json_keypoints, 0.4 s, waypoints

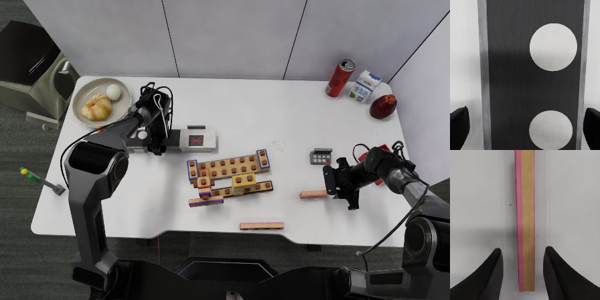R 249 -302 60, -1 17 -98, 99 11 0, 29. L 407 243 38, -3 18 -98, 100 4 -3, 89. Camera 2 0 859, 42 3 -91, 4 -100 -1
{"right": {"points": [250.6, -322.6, 178.1, 224.4, -304.3, 59.8, 273.5, -299.1, 60.1]}, "left": {"points": [410.7, 221.7, 155.6, 461.2, 245.1, 36.2, 352.3, 241.0, 39.0]}}

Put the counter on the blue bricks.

{"right": {"points": [250.6, -322.6, 178.2, 224.1, -304.4, 59.9, 273.9, -299.1, 60.1]}, "left": {"points": [412.3, 226.7, 146.1, 465.8, 249.5, 27.6, 355.9, 245.6, 28.2]}}
